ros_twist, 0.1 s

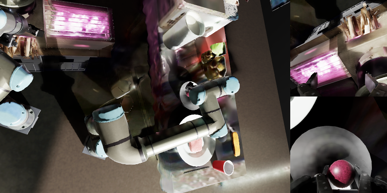R 432 -527 485, 15 -9 -98, 14 99 -7, 50. L 369 320 419, 49 1 -87, -2 100 0, 87. Camera 0 8 1276, 33 -32 -89, 32 -85 42

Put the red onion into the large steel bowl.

right_twist: {linear: {x: -0.005, y: -0.013, z: -0.015}, angular: {x: 0.00, y: 0.00, z: 0.00}}
right_gripper: {position: 0.009}
left_twist: {linear: {x: 0.000, y: 0.000, z: 0.000}, angular: {x: 0.00, y: 0.00, z: 0.00}}
left_gripper: {position: 0.088}
